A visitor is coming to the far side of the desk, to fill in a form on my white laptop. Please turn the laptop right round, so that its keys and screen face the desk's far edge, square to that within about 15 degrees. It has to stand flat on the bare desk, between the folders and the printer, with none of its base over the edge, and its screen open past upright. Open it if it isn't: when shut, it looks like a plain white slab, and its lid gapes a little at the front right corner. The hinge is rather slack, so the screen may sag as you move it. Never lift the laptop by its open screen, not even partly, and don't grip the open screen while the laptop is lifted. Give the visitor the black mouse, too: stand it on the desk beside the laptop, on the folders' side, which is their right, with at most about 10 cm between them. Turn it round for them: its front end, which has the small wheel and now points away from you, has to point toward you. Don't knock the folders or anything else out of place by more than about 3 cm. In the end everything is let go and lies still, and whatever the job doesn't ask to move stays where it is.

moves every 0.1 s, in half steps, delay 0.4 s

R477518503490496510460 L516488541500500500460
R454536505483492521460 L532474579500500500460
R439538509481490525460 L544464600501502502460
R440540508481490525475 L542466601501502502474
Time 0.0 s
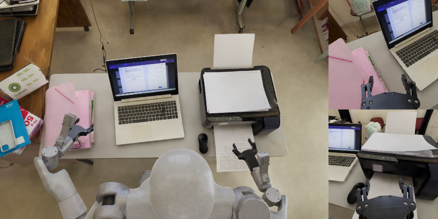C570 R590783314471527592595498530071e582738182 L401785337526561575594503465071e419765221

R442540509481490525486 L542464601503502500486
R442542509481490525495 L542464601502502499494
R442540509481488525500 L544464600
R442538509481488525500 L542464601
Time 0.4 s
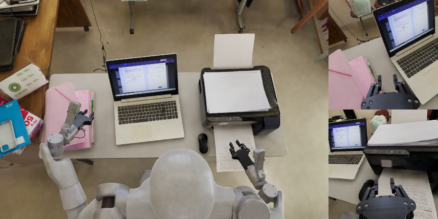C570 R581790314463533587593515534025e586740184 L407781351525562575594503466025e415766232

R440534510480490523500 L542468601
R438532512478490524500 L542470601
R437530513484486509500 L545478602491496502500
R438530514490480493500 L546482603482492503500
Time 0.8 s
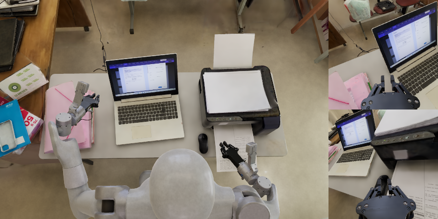C570 R569799315451538578586537536016e590745189 L415775371526561575594503465015e412765251

R434524512492476486500 L548482606481494505500
R434520515494474482500 L547484605478494504500
R432514517495474481500 L546486603478492504500
R431512518495474481500 L547486605481492505500
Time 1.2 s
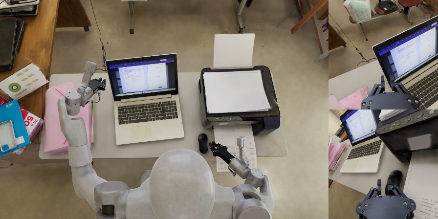C570 R557806317440542568578550537016e594752196 L422771391523565572595502468015e415760273

R431510518494474482500 L546498603486492501500
R432510519495474481500 L540508603490494500500
R435510517498474481500 L524540585518496494500
R438510512497474482500 L512562572544500489500
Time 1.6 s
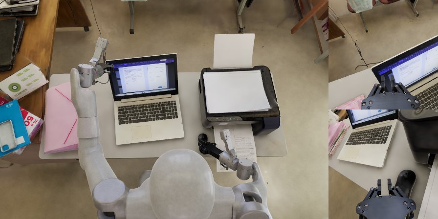C570 R543812318435554553576544548016e600758206 L430770411516577562596501473015e423747297

R460508507498472481500 L499592516518498491500
R478500507504468482500 L505586476487498500500
R488502504505466481500 L512512453474500505500
R490504503504466479500 L513472428465502507500
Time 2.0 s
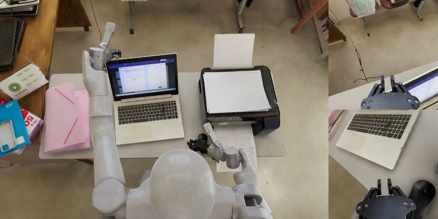C570 R530815320435565538572537560016e603764220 L436773432515572568597502477015e436734310

R490504503504468479500 L513460415472504506500
R491502504504468479500 L511458416484504505500
R490502503503468480500e526478591 L507464414503506500500
R491500504504468482500e522474591 L516460399516508491500e538610431
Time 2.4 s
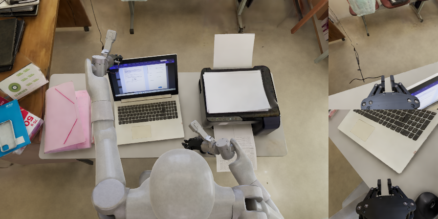C570 R524817319437574524560528575016e608766235 L436781427515576564597500478014e437740308

R492500503505466481500 L516466379522512486500e502616403
R491502504504466479500 L510480382522514489500e470594395
R489502506504468479500 L506496392515516493500
R488500507505468481500 L507504397511516494500
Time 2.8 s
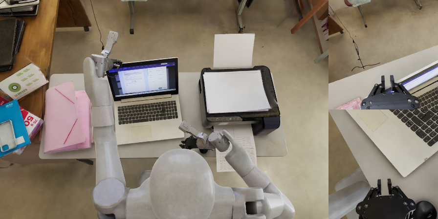C570 R521818317443581510544520587016e612763252 L438772413514580558596503473013e436747303

R485498504504466482500 L508512398506518498500
R486498505504468482500 L506518400503518500500e447526404
R485498507505468481500 L505526401500518500500
R485500504505466481500 L505532401498518501500
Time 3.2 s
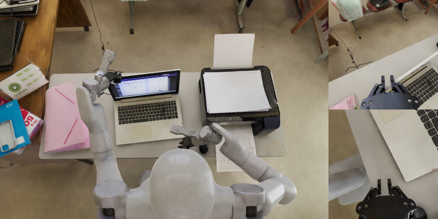C570 R519819316454589499525514596016e613759268 L442765392527569567593500462013e433764284

R490498507504480489500 L507538404498516501500
R496496511503494498500 L507544407497516502500
R501498504 L508554408489510506500e471496409
L508558411483502511500e465486414
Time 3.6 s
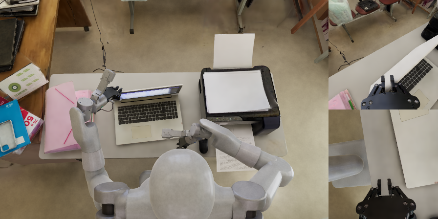C570 R517820314467594491503511599016e609754282 L444768372537566565587500450013e425769266

L508568418482500513500
L511576426481502512500
L512584436481502512500e485484444
L510588444481500512500e482482453
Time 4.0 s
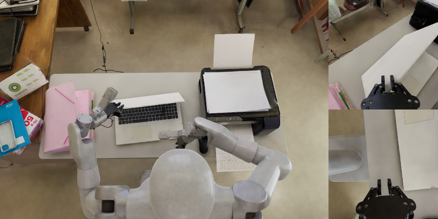C570 R516820316470595490498509600016e607751287 L446776354541570559582500443013e420771249

L508594448480502513500
L511594452478502511500
L508596458481500512500
L508598464481500512500
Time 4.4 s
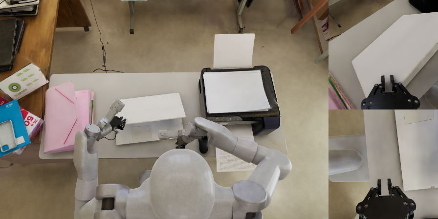C570 R516820316470595490497509600016e607751287 L447791341534580550582501443013e417768237

L511592464482502509500
L509582468483502508500
L509562466488500507500
L510548460491500504500
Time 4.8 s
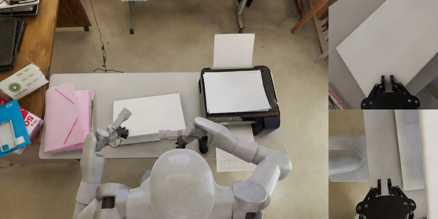C570 R516820316470595490498509600016e607751287 L448809333526588539582501443013e417767232

L508526474
L504510489
hold
hold
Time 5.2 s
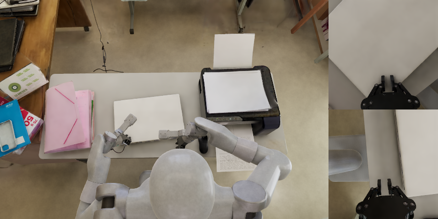C570 R516820316470595490498509600016e607751287 L449824326521593530582501443013e419768230

L494476525501512504500
L484450552502526509500
L463458583504532512500
L457484596502530513500
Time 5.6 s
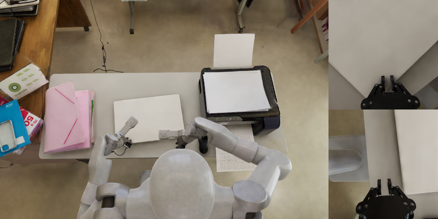C570 R516820316470595490497509600016e607751287 L449826324520594529582500443013e419768230

L459498602502528513500
L464496605504528512500
L472498605501528512500e482458609
L477498605501528512500e491454610
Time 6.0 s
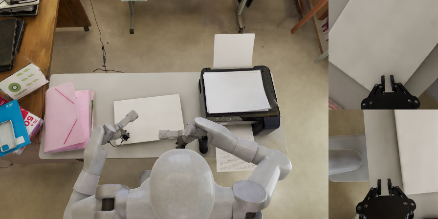C570 R516820316470595490497509600016e607751287 L446820335520594526571504429013e410764243

L474498608502530513500
L481498607504530512500
L487500608503528510500
L486500607501528512500e547454608
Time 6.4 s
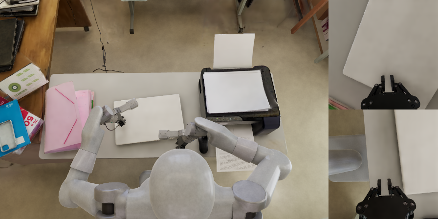C570 R516820316470595490497509600016e607751287 L440821355518596523554510416013e408758264

L486498607500528510500e559444611
L482496609503528510500
L492494566502514506500
L501492522
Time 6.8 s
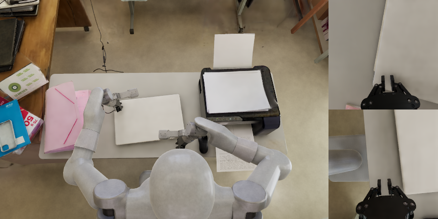C570 R516820316470595490497509600016e607751287 L436822376515597521533515407013e414751284

hold
hold
hold
Le485476507
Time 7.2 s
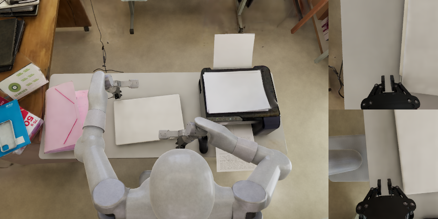C570 R516820316470595490497509600016e607751287 L433822392513597520518517403013e425742301

Le474448512
L482500499499502506500e475440517
L480500500500500507500
L477492510505498506500
L481484517507496502500
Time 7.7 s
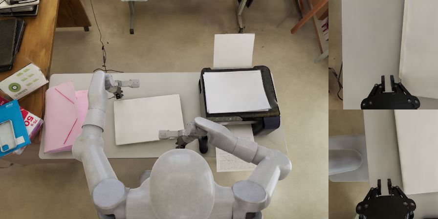C570 R516820316470595490497509600016e607751287 L436822392515597519519516403013e424740302

L488488514504496499500
L490492510
L494498502
hold
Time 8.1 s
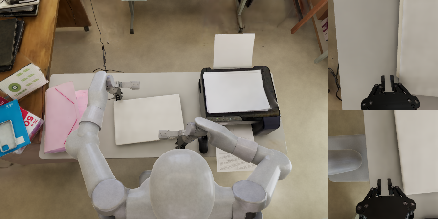C570 R516820316470595490497509600016e607751287 L435823390512598518517516403013e422735303

hold
hold
hold
R499518508 L502516499
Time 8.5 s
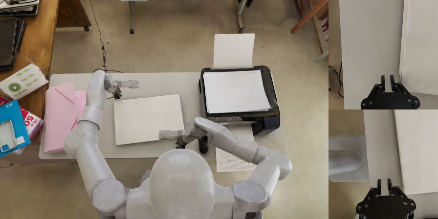C570 R516820316470595490497509600016e607751287 L433822391512597519518517403013e421734304

R499534518 L503530498
R498544524 L506542495
R498544524 L508544494500500500500
R499528521 L508528487
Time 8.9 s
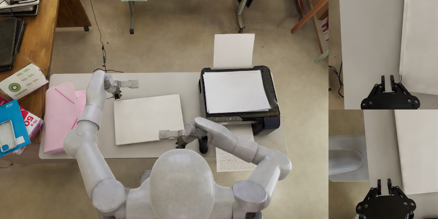C570 R516820316470595490497509600016e607752287 L433822392512597520518517403013e421734304

R497510520 L507512477
R499500518 L500504477499498498500
R501496517500498497500 L496504478496498498500
R505494524499496496500 L496504468494496495500
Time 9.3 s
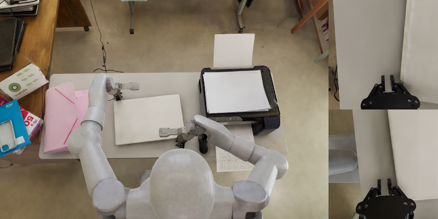C570 R516827321470595490497509600016e604753288 L434829391512597520518518403013e424736304

R507492532500492493500 L496504458491494494500
R515494536503490490500 L488506451487492492500
R520494540506490488500 L486510445482492489500
R526494548508486484500e485454547 L486510438485490487500
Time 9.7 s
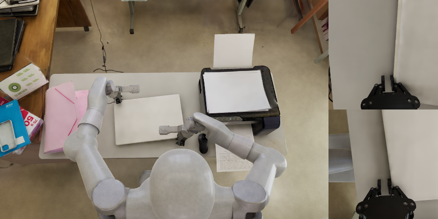C570 R516828323472595489496510599016e603752290 L434830387513597519520516403013e419737301

R530494553508484481500e480446553 L484510429489486486500
R532492566511482479500 L484510417496482488500
R532490571513478478500 L487510410503478488500
R528492579516472478500 L493510395503472490500
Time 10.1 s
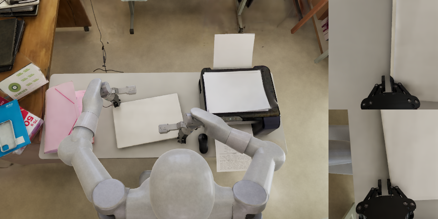C570 R519828326479597484489514598013e600748296 L432829380518597514526509404012e413737296

R524490587517468479500e452440549 L500510387501468492500
R516490591517466482500e448438547 L512508383498466491500
R512486602519464485500 L520510381497464492500
R500486603522464489500 L532510383497464492500
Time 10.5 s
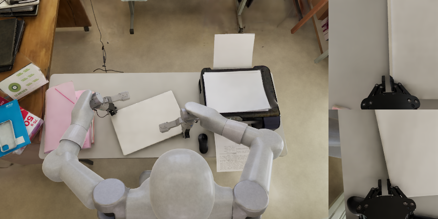C570 R526828334497599485475513596013e595739305 L427829367523595520542508410011e401736282

R491488600520462490500 L542508380498464491500
R476490597520458490500e434470522 L548506385500462493500
R464492595522458493500e431472518 L556506385498462494500
R446490597525450496500 L567506386489462496500
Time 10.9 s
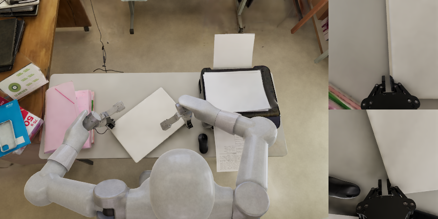C570 R531828349512599495453510588013e585730312 L426829349518594530567510426011e390732262

R500500500500500500500 L500500500500500500500
R500500500500500500500 L500500500500500500500
R512506506499490498500 L498496494501486502500
R499502516504492499500 L517502477
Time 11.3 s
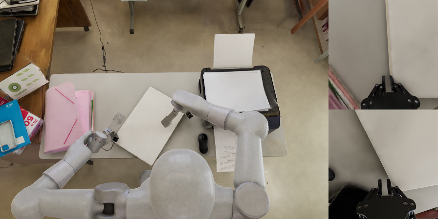C570 R531828364519598508433507574013e577726316 L430828331508592537586512451011e386727251

R496500501
hold
hold
hold
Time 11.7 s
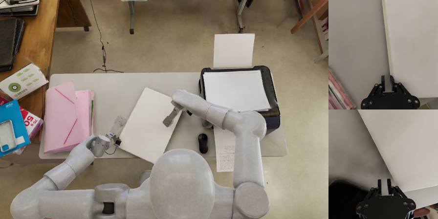C570 R531828366519598511429506571014e575726316 L432828328507593536588511454013e386726249

R490500497502502503500 L496504505498510497500
R481502495504504505500 L490508510497520492500
R482500499 L494506502496510495500
R485498507501496502500 L500504493
R476496518503490500500e475488507 L521504479497492500500
